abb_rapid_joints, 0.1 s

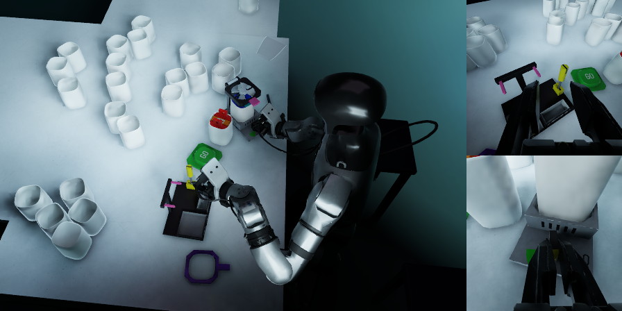R joints 6 -12 3 -23 27 31 -25, 281 -212 28, 84 -21 -50, -26 -97 -2, 8. L joints -26 59 -4 -36 -83 51 35, 332 127 174, 85 -30 -43, -34 -94 0, 36. Camera 58 608 1090, 20 -53 -83, -94 -35 0
T_ROB_R: MoveAbsJ [6.3,-12.3,3.5,-22.8,26.8,31.2,-25.5], vmax, fine, tool0;
T_ROB_R: g_MoveTo 8.3;
T_ROB_L: MoveAbsJ [-25.8,59.2,-3.8,-35.7,-83.0,51.2,34.7], vmax, fine, tool0;
T_ROB_L: g_MoveTo 36.2;

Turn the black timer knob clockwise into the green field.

T_ROB_R: MoveAbsJ [6.3,-12.2,3.4,-22.9,26.6,31.1,-25.9], vmax, fine, tool0;
T_ROB_R: g_MoveTo 0.0;
T_ROB_L: g_MoveTo 36.3;
